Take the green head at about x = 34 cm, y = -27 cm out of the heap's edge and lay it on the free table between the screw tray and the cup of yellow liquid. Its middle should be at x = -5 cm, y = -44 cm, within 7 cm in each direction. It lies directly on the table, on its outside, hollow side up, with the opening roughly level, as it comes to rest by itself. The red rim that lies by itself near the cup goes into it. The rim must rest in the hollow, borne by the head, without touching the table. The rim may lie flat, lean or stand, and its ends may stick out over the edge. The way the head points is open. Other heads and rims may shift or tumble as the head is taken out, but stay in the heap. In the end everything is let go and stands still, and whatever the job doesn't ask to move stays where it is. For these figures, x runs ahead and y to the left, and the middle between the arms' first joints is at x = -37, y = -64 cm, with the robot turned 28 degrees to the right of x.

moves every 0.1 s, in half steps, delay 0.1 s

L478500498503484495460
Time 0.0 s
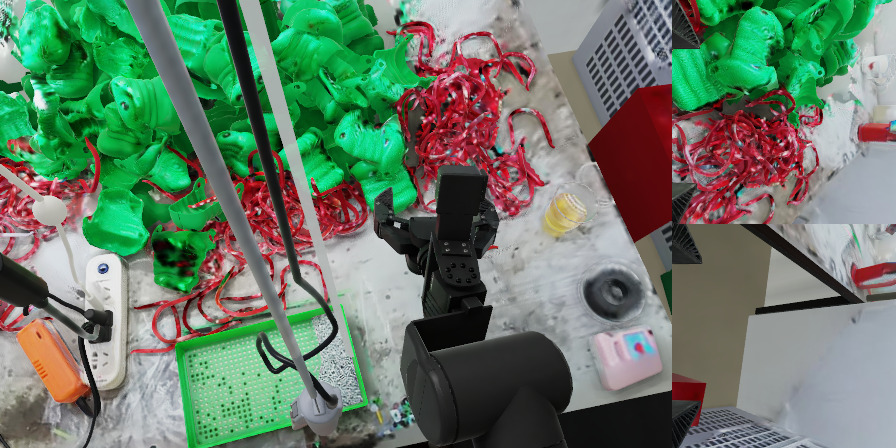C569 R664664378473558577594500533108e701626249 L530665326506557582600499493109e553611195

L457500494505470492460
L445500489505462489460
L443498489505462489460
L443494492506464487469e521508504
L442494491508464488479e510504504
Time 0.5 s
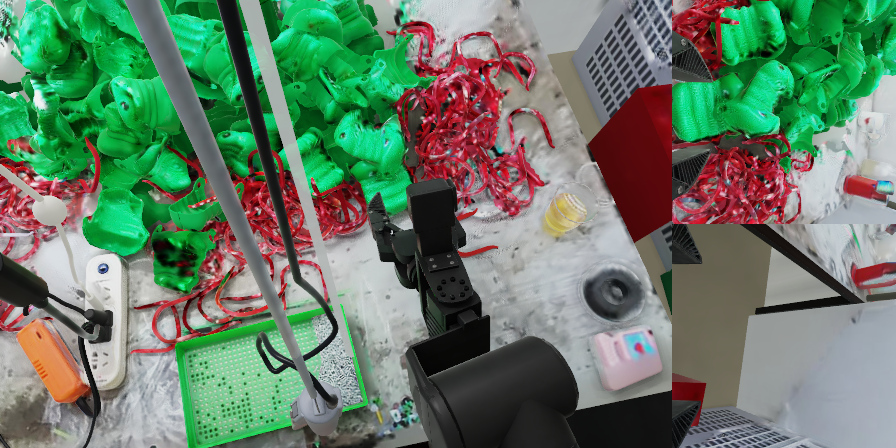C569 R664664378473558577594500533108e701626249 L519665324488554583597491520056e562615196

L439498487505464489491
L442500487504462486500
L440494490506462487500e512512515
L440494490506464487500e500506512
L439496487505466489500
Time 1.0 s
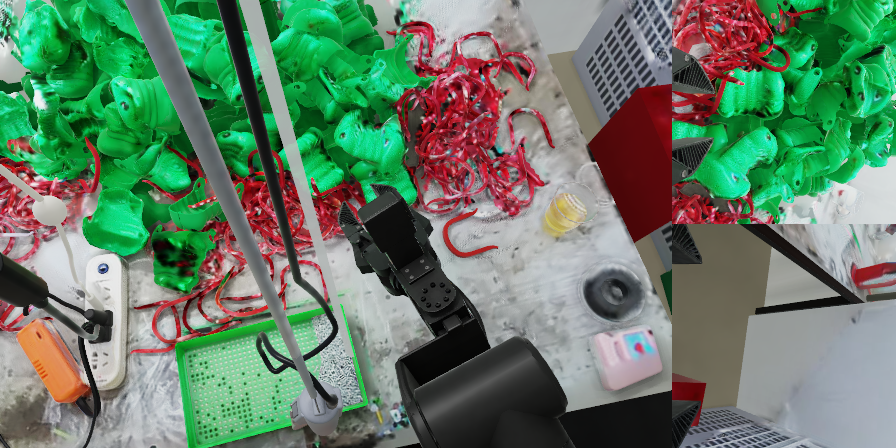C569 R664664378473558577594500533108e701626249 L504664321467553578584478550042e567618199

L441494488505464489500
L443496489504462486500e502514527
L443494492504464486500e488510526
L443494492503466488500
L447492494504464486500
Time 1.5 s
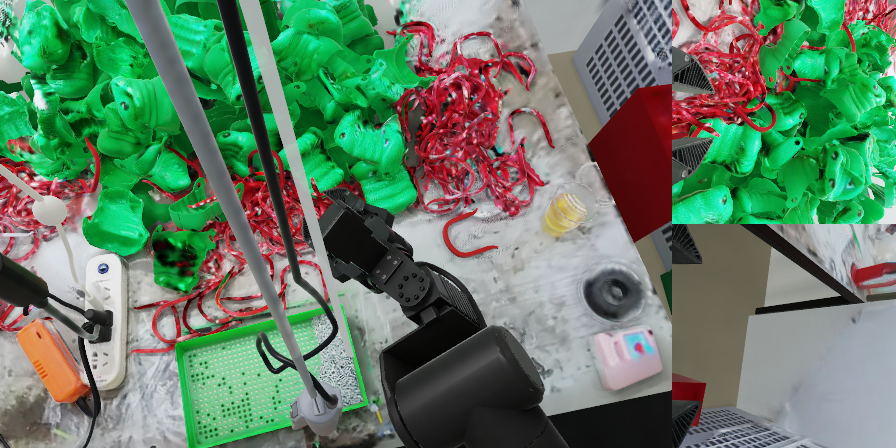C569 R664664378473558577594500533108e701626249 L490663318449556565560468574042e567621206

L450494497505464484500e491514540
L449494498504464486500e477510535
L449496498503464488500
L456494505504464486500
L456494505504464486500e478510553
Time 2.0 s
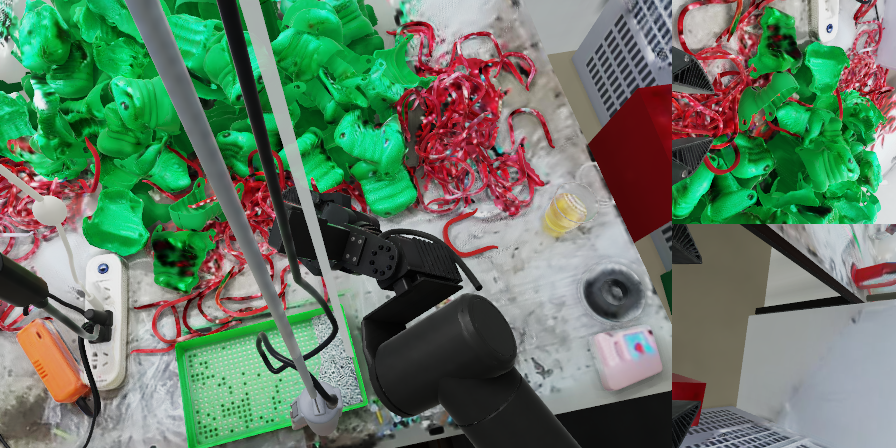C569 R664664378473558577594500533108e701626249 L476663315437563545524460589042e566625219

L458492506504464486500e466504545
L461496509501466487500
L466496516501466487500
L469494518502464485500
L474496519502466485500e463494562
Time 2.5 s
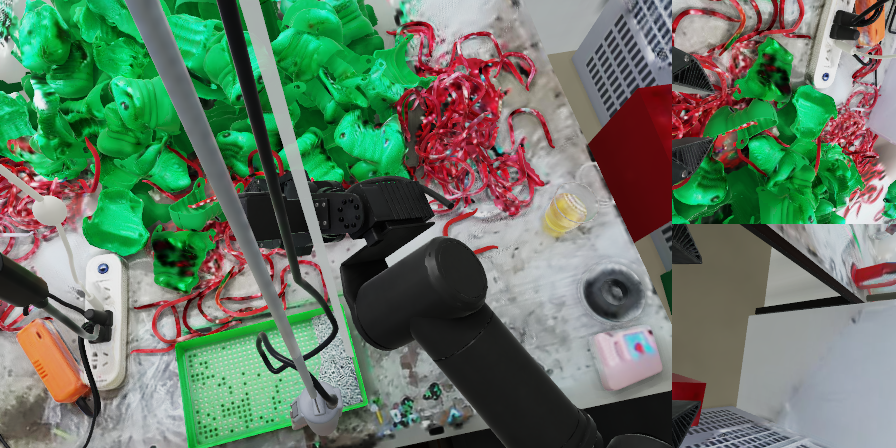C569 R664664378473558577594500533108e701626249 L467662315434570526493459591042e562627233

L483496515503480492500e457490520
L486496515499484494500
L489502514496478491500
L486496522501478491500
L496498517502488494500e473490516
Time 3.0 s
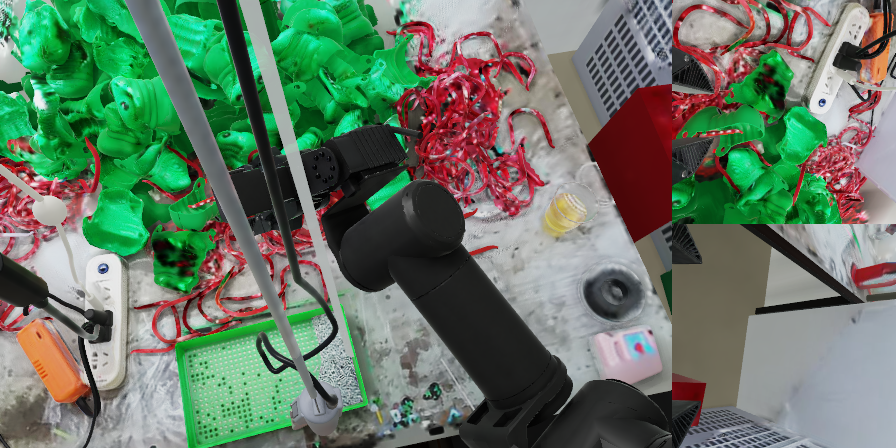C569 R664664378473558577594500533108e701626249 L462662318436576511469461587042e556625244

L499500513500490496500e471490508
L494500510497486498500
L496500517499484494500
L495498518500484493500
L499500513500490496500
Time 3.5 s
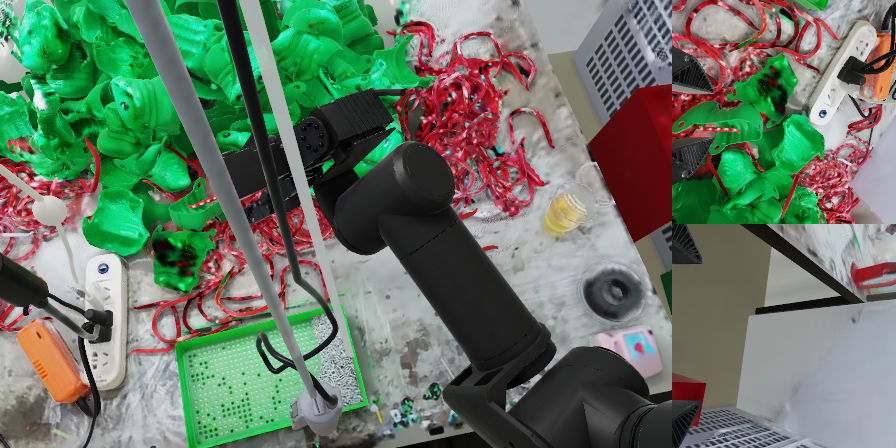C569 R664664378473558577594500533108e701626249 L461662320438579502456463582042e552623251

L501500510e485494505
L502502504e487496494
hold
hold
hold
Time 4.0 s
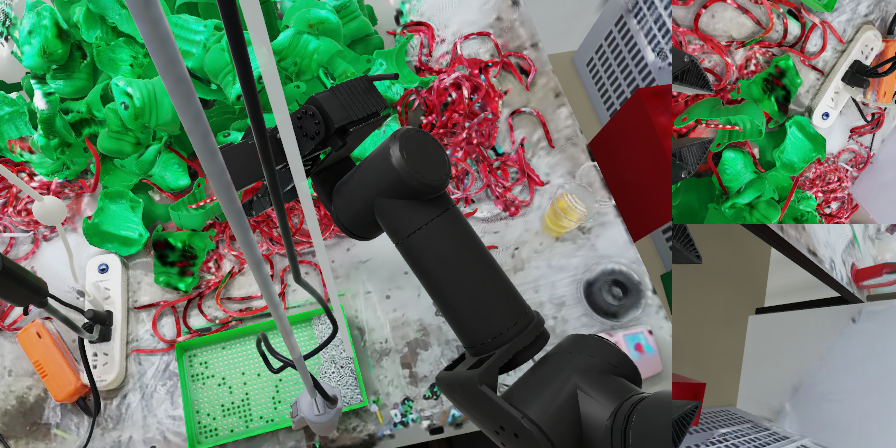C569 R664664378473558577594500533108e701626249 L461662322439580501453463580042e550621255

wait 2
L485516498493488496500
L472534496490478494500
L469536499488474492500
L472534499488472492500
L474532500492480495500
L474534500496488495500
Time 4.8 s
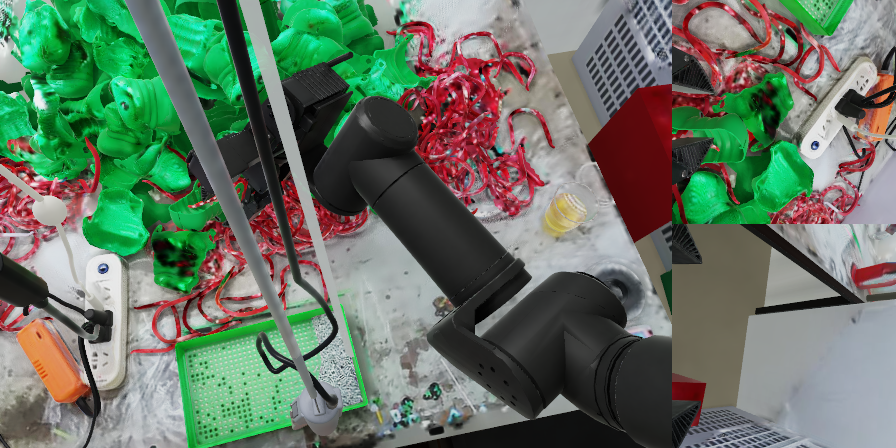C569 R664664378473558577594500533108e701626249 L454671320445582482436474572042e546615268

L475532494498492496490
L478526493500496500490
L488514497502500501460
L497504498500500500465
L497498501500500500477
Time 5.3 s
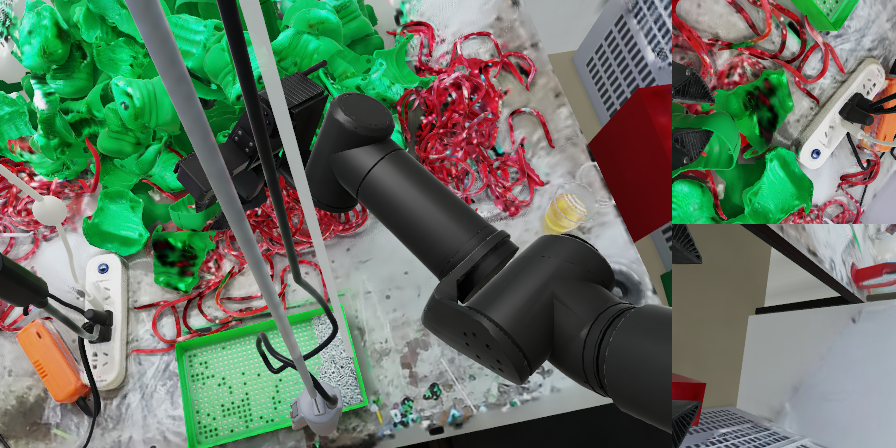C569 R664664378473558577594500533108e701626249 L450677319448582478433476570015e542610274

L498498499500500500494
L497496501500500500494
L497498501500500500494
L491490492
L483482486
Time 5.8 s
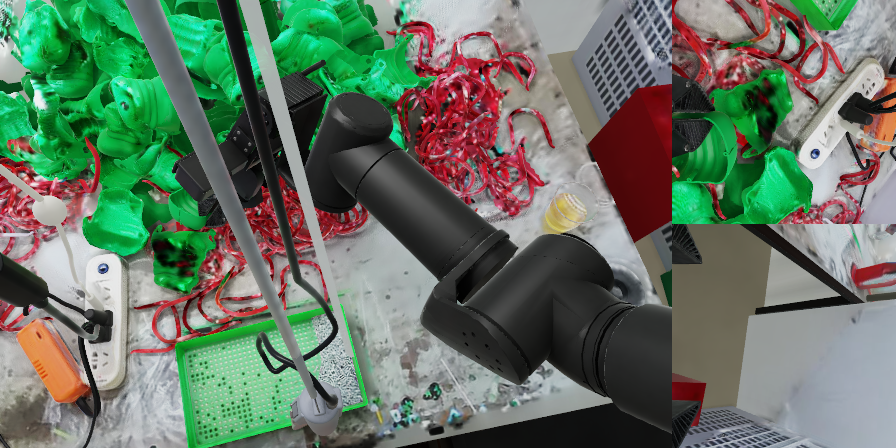C569 R664664378473558577594500533108e701626249 L450677319448582478433476570007e542610273

L477468476
L481460471
L488448471
L498442473
L500464486
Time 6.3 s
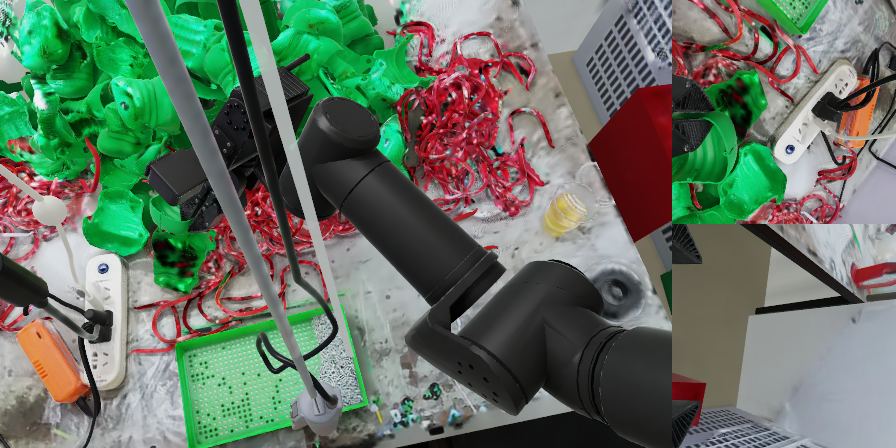C569 R664664378473558577594500533108e701626249 L447667313448583478433477570007e540612268

L499490494
hold
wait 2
L508492495500510512494
L514482490499522523494
L529486485497530527494
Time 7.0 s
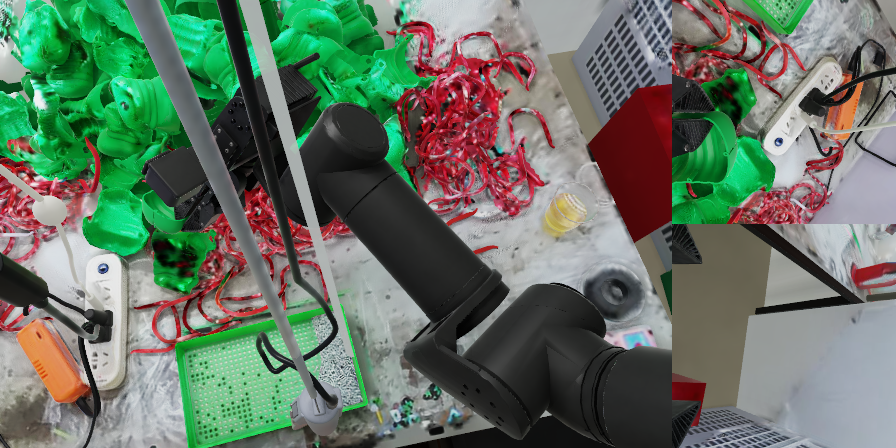C569 R664664378473558577594500533108e701626249 L447662311442579481438472573007e542615261

L536486480497532524494
L548486476493534522494
L555486473493534519494
L565492473491532513494
L570492471490532508494
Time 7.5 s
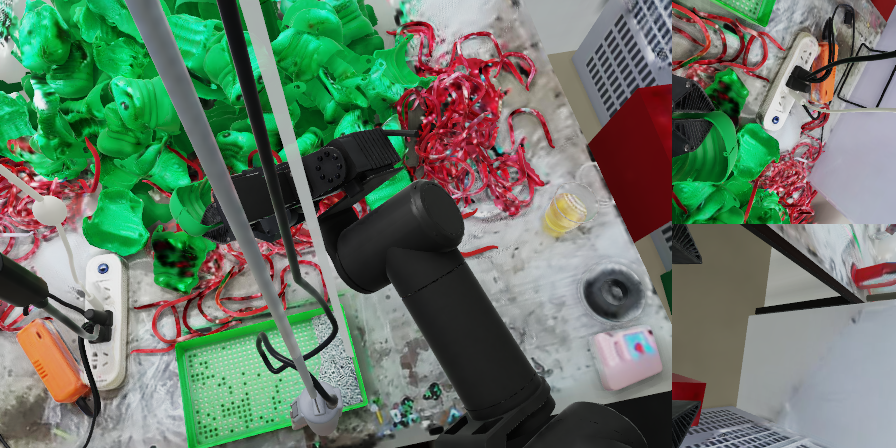C569 R664664378473558577594500533108e701626249 L457657307424565498467465588007e550624237

L556496479492524505494
L554498478492522502494
L564500477491524499494
L569500473491524499494e502476416
L571502474490524496494e497472422
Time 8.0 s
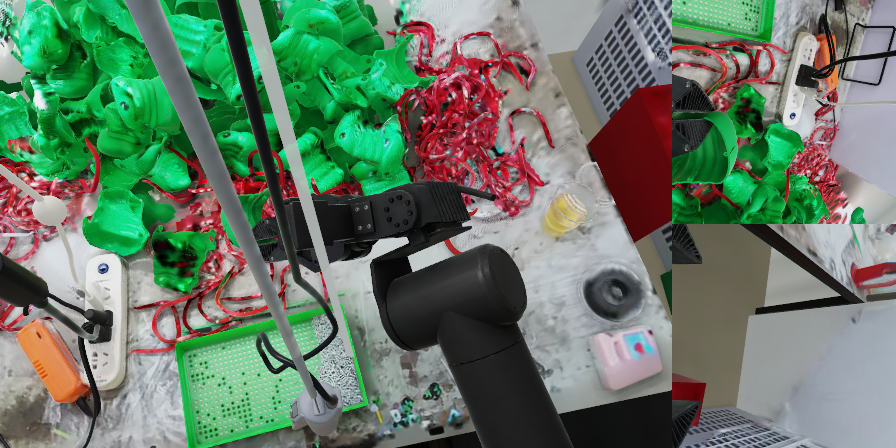C569 R664664378473558577594500533108e701626249 L472656301424564511489471595007e555622217

L571504474490524494494
L571504474491522492494
L542502482494512494494
L544504483494512491494
L558506480491516487494
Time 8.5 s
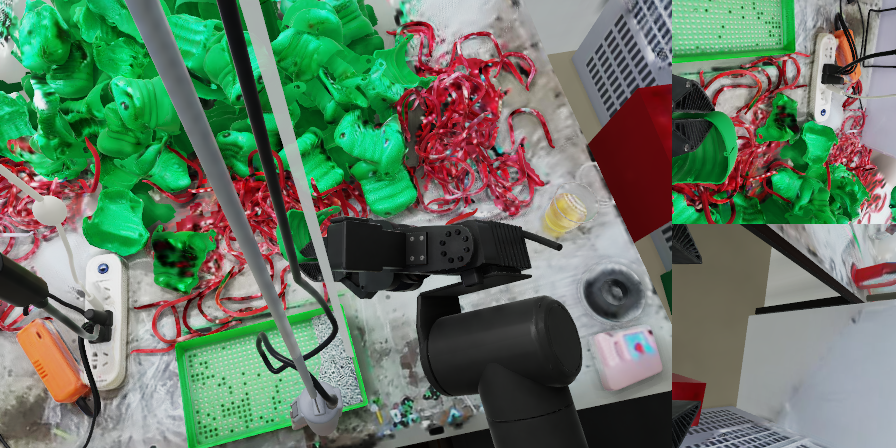C569 R664664378473558577594500533108e701626249 L488657296431570519504477597007e556616202

L568508475491520485494
L567510477492520483494e490464453
L566512475493518481494e486462455
L556512476494516484494
L556514476494514480494
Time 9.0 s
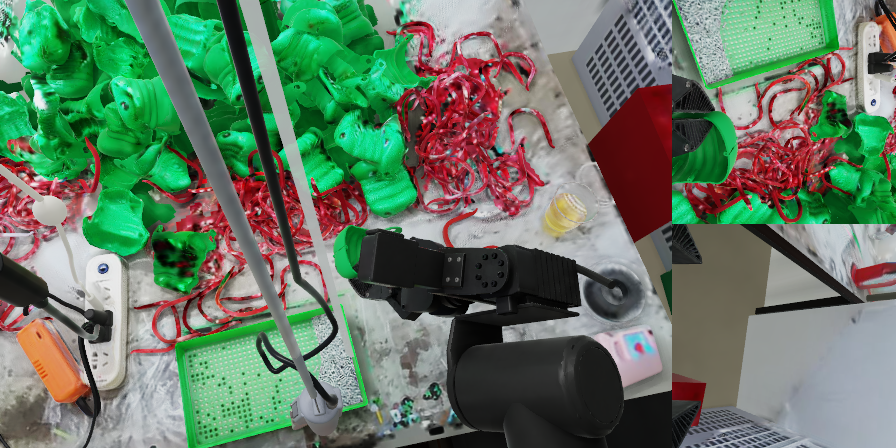C569 R664664378473558577594500533108e701626249 L505660291446581524516482597007e554609192

L562518478495516475494
L544512483495512482494
L545516481497512479494
L558522480497516472494e475464477
L535516482496510481494e473470483
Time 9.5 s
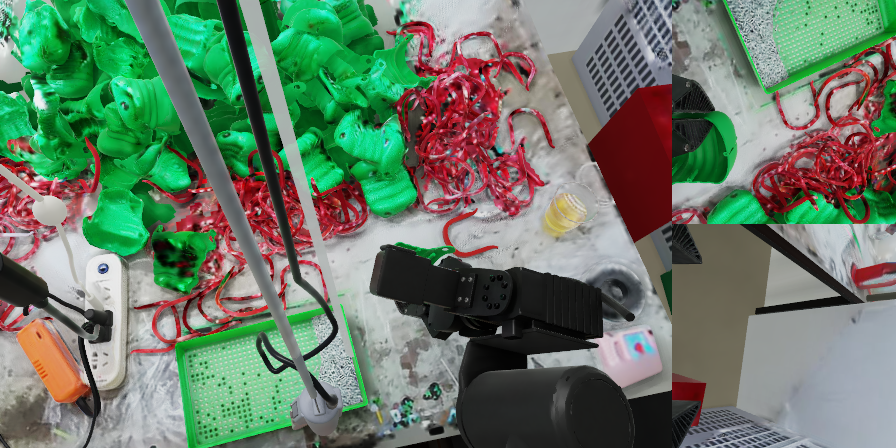C569 R664664378473558577594500533108e701626249 L520664287469591527525480595007e552603186

L530518483496510481494
L544526483498512470494
L547532478498512466494
L542534479498512466494
L536536480500512467494e462472500
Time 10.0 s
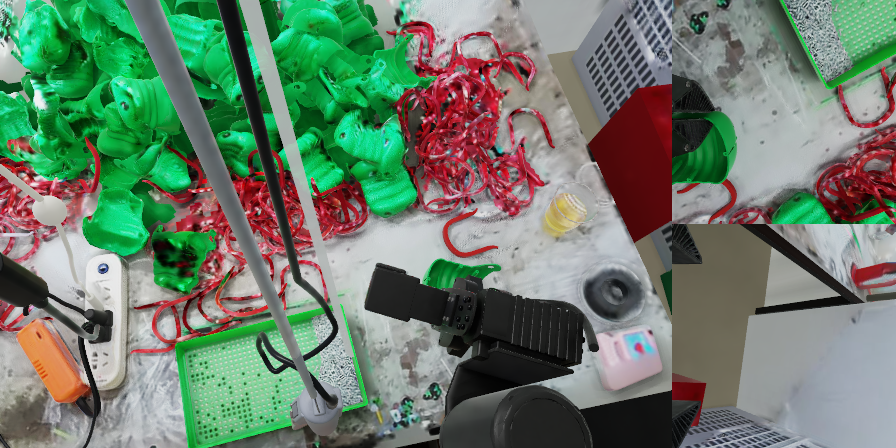C569 R664664378473558577594500533108e701626249 L533670283497596528529474592007e546597183

L531536482501510465494e459476505
L527538479499508464494
L522538483501508465494
L511524490500504481494
L505524492500502493494
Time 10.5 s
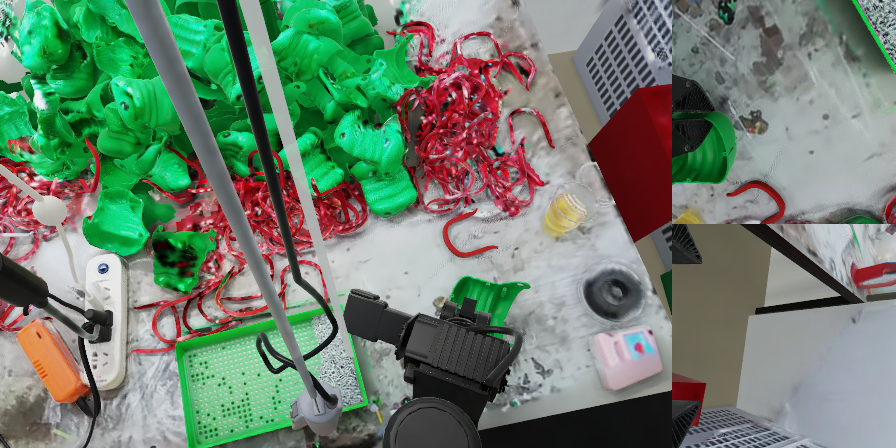C569 R664664378473558577594500533108e701626249 L541678279529591529527464589007e537593185

L512524496502502494494
L512526493499500494494
L509520496500500496494
L507516497
L505514496500502496494
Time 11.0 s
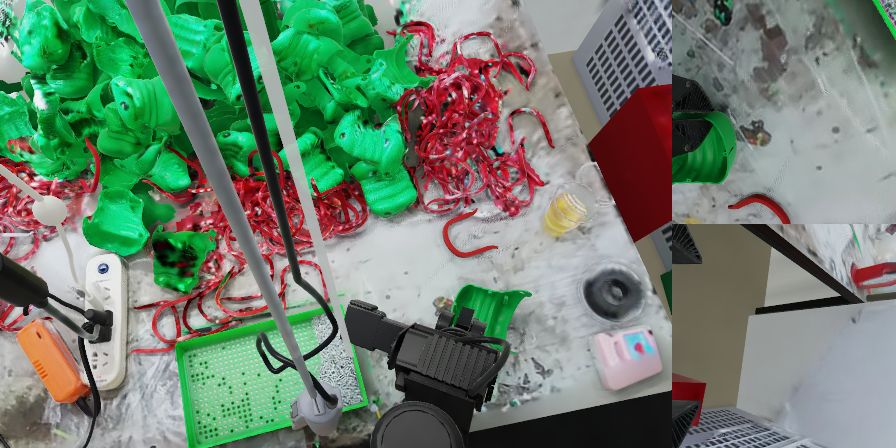C569 R664664378473558577594500533108e701626249 L544684278533590529526462589007e537594186

L508514498
L507514497
L507512497499500497494
L506508499499500497514
L502502501501500498514
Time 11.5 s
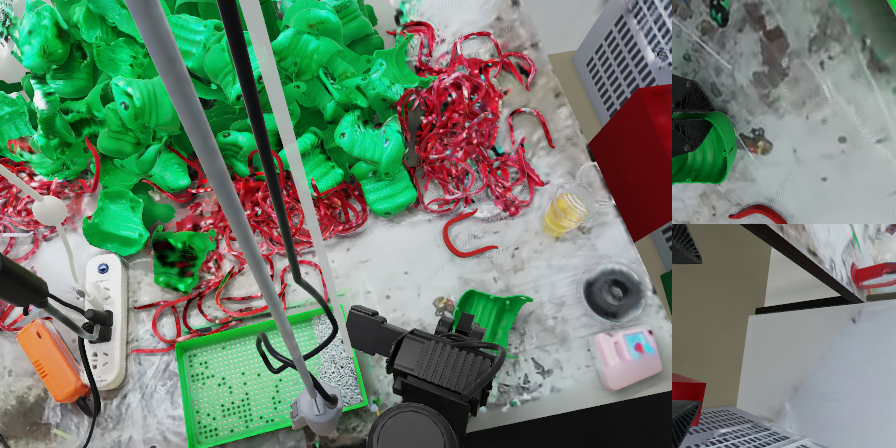C569 R664664378473558577594500533108e701626249 L545687277536589528526461588007e537594187

L502500501501500498511
L500500500500500500504
hold
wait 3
L491474499500498500500
L483446501499496502500
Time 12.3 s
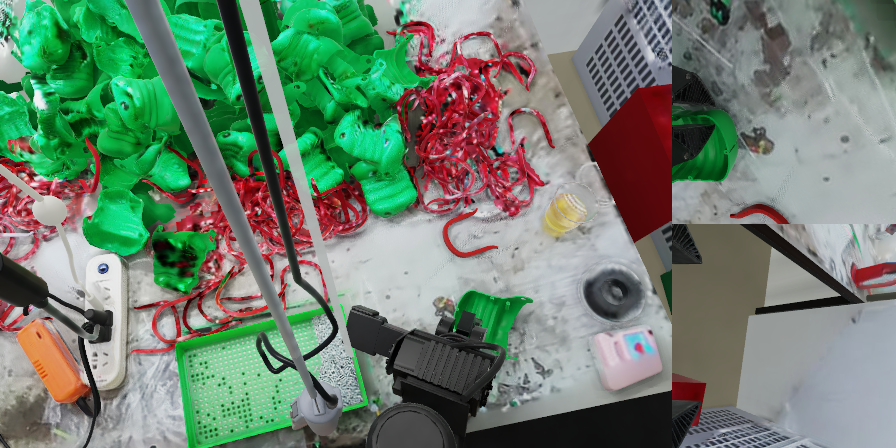C569 R664664378473558577594500533108e701626249 L545686277536589529526461588018e537595187

L483434523497482505500
L492436542494470506500
L510448559493470503500
L515462569494474501500
L520472562496480500500
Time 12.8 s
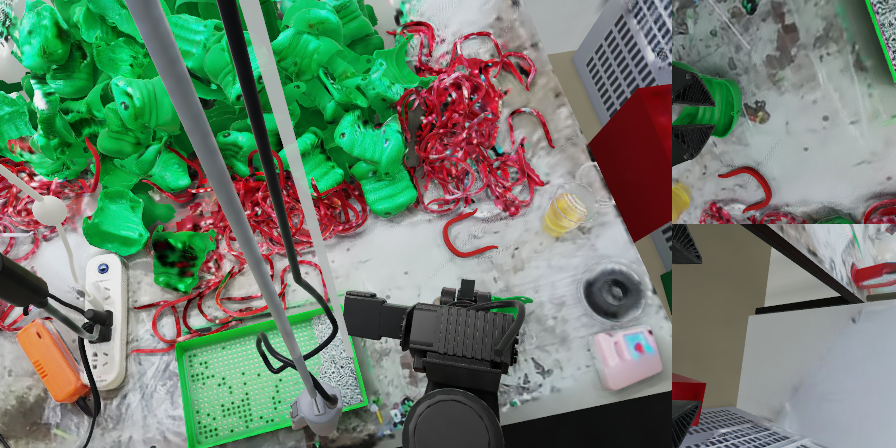C569 R664664378473558577594500533108e701626249 L542673285527592529509468594018e540596186

L521484563494480498500
L521492571492478497500e477538559
L523492567493482496500e467526559
L520502558489484498500
L520514553488484497500
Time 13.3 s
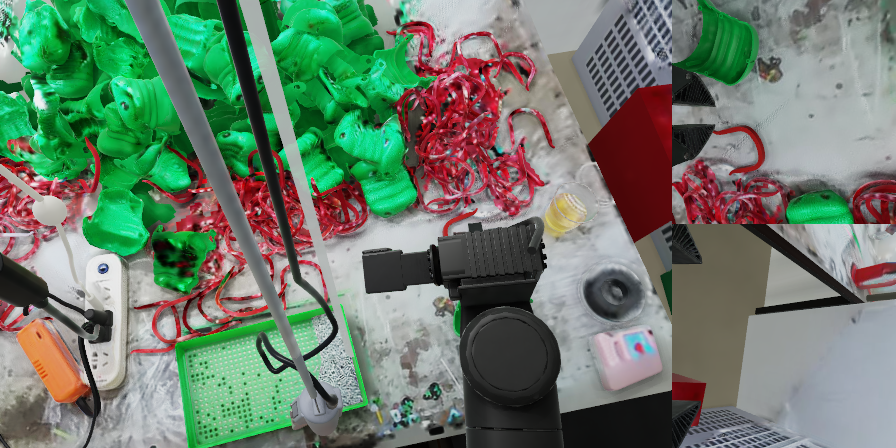C569 R664664378473558577594500533108e701626249 L546670300522594526490476597018e537605198

L521514549490486496500e472520565
L515508533494490498500e465498544
L507514519493494500500
L509520513492494497500
L505520510492492497500e477496528
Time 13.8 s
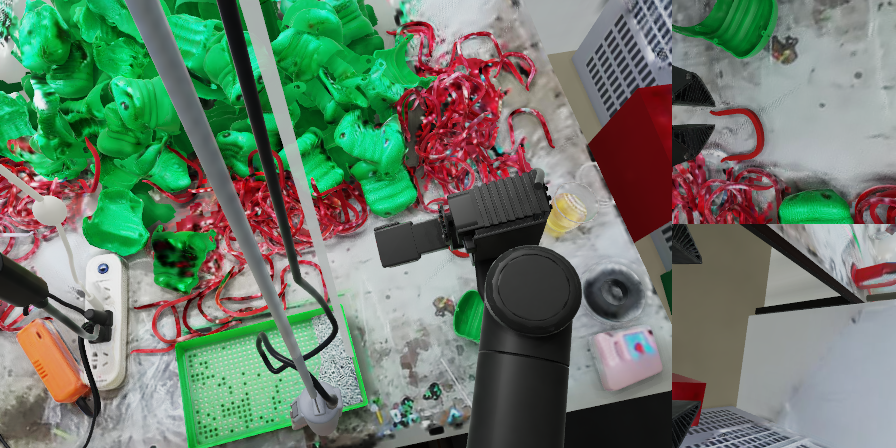C569 R664664378473558577594500533108e701626249 L549675308521596519478485597018e532609211

L506516509495494497500e471488524
L503514507496496500500
L504514505496496500500
L505514508496496500500e480494523
L506514506494494498500e477490525
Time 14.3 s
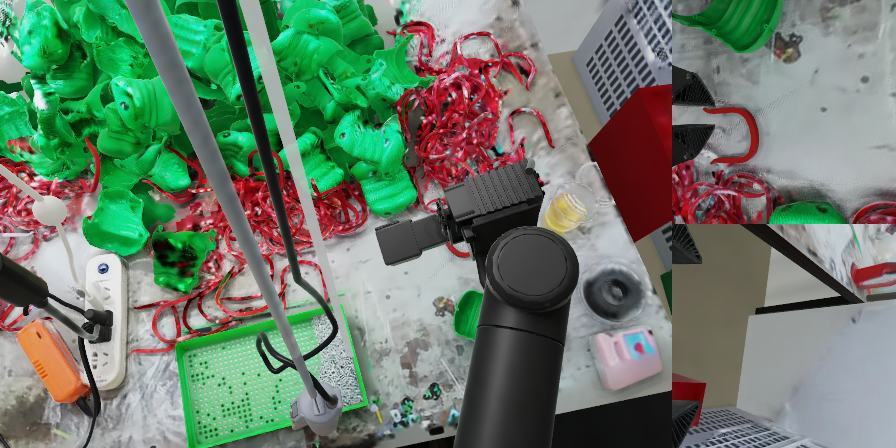C569 R664664378473558577594500533108e701626249 L550678310522596516473490596018e529609216

L500508504
L502502504
hold
hold
hold
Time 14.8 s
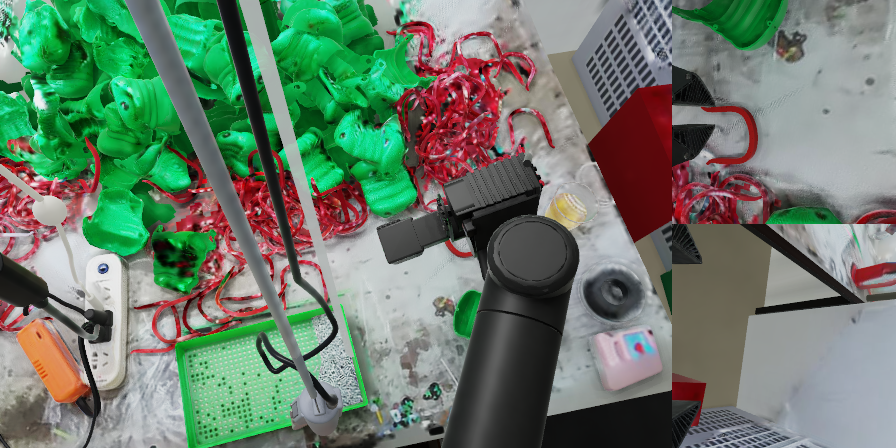C569 R664664378473558577594500533108e701626249 L550679310522597515471492595018e527608219

L512522500494494501500
L522544500488486504500
L528548501489490502500
L523542505e499506528
L511532505e488496519
L502522501
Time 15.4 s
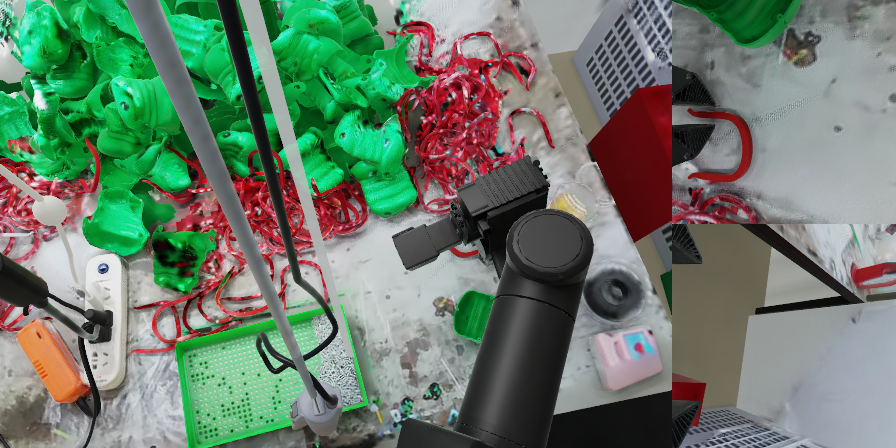C569 R664664378473558577594500533108e701626249 L554689311519598510465497594018e530611224

L502510501500500500482
L502504501500500500482
L504502500500500500488
L504502500
hold
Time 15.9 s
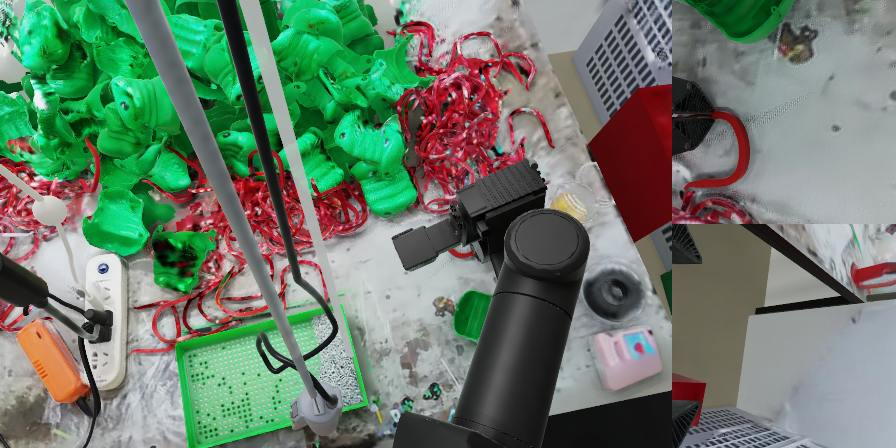C569 R664664378473558577594500533108e701626249 L554691311518598510465497594004e529611225

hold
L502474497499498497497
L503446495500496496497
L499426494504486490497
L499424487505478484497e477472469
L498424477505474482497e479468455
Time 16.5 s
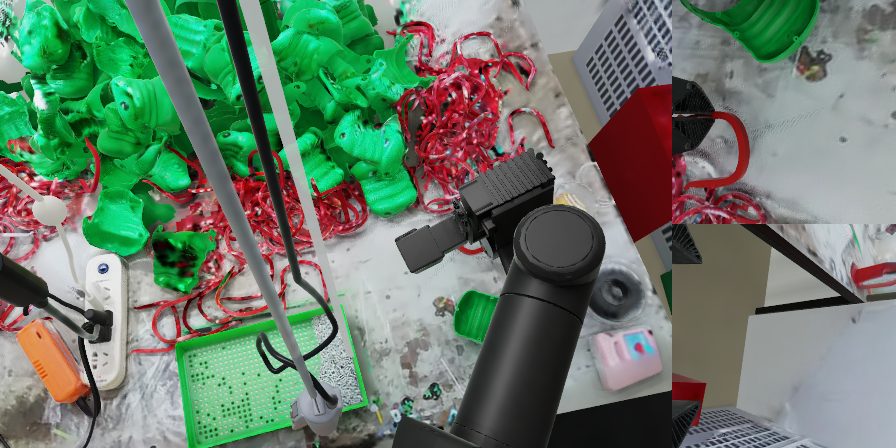C569 R664664378473558577594500533108e701626249 L555680309524596512458499591004e528609223

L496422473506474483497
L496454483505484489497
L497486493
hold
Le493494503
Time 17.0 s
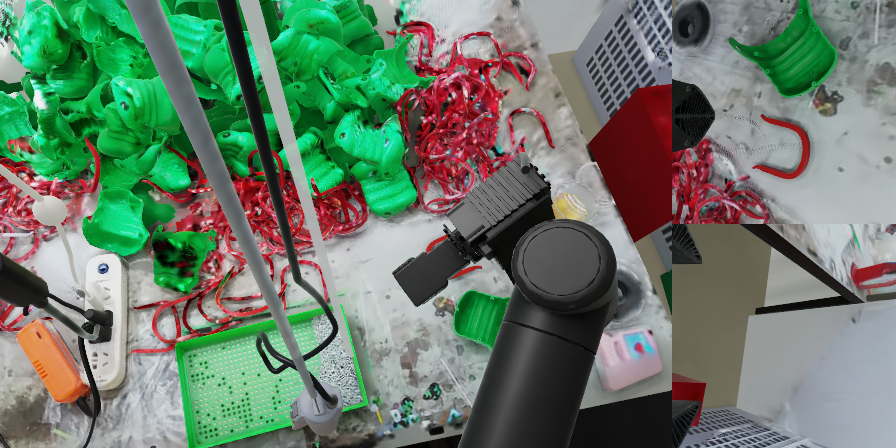C569 R664664378473558577594500533108e701626249 L555669306531593518446501584000e526606215

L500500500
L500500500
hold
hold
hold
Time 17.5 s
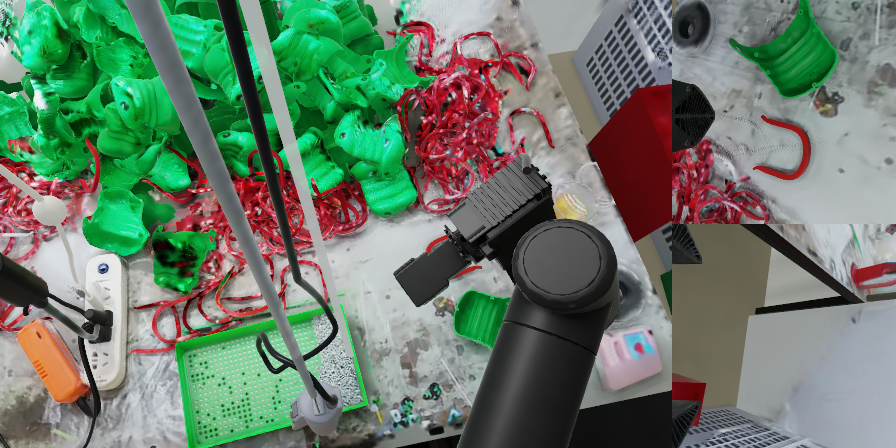C569 R664664378473558577594500533108e701626249 L555669305531593518446501584000e526605215

hold
L486526496497506505515
L472552492492512512515
L475544491491510511513
L480540494491512513505e472484532
L481544497490516515500e471484541
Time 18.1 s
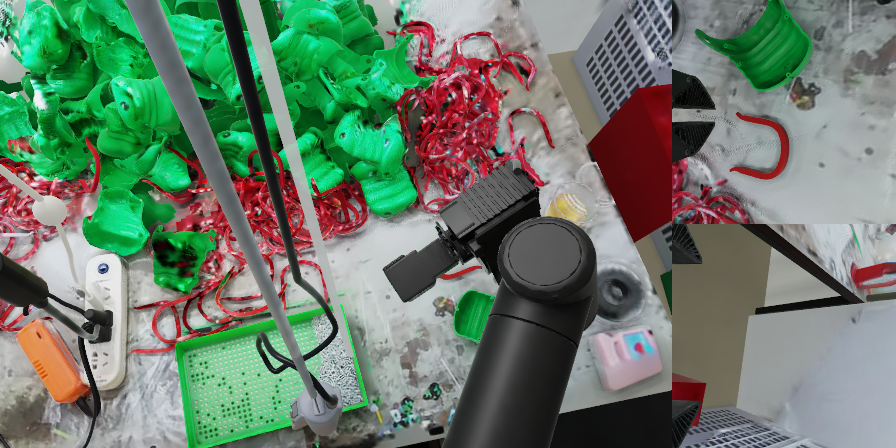C569 R664664378473558577594500533108e701626249 L551677304526596512452502588014e524604218

L481544493490516515500
L488536497494510510500
L495530497494506506500
L498524499497504505500
L500520500
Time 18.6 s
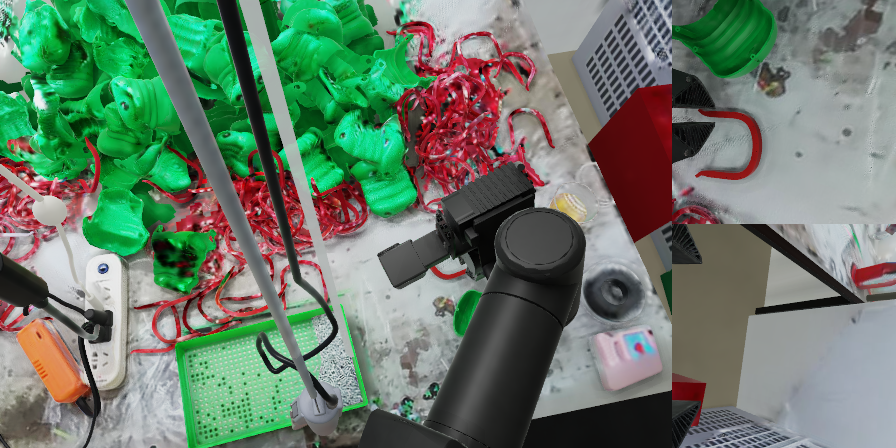C569 R664664378473558577594500533108e701626249 L548686303517599504460503592014e520603224

L501516498499502502500e494496510
L500514500e494494510
L499514502
L500516500
L503514499
